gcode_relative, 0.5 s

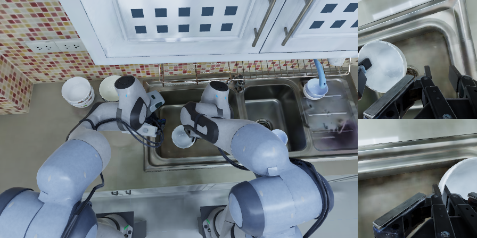R 365 -143 124, -30 23 -93, 15 97 19, 8. L 400 26 184, -18 -20 -96, 24 94 -24, 32. Camera 58 -53 1210, 35 -2 -93, -6 -100 0

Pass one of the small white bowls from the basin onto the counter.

T1 G91 G1 X0.7 Y14.7 Z0.9 A0.3 B0.5 C-3.0 S0.4
T2 G91 G1 X1.1 Y-9.6 Z-10.8 A0.0 B0.9 C-0.3 S31.8
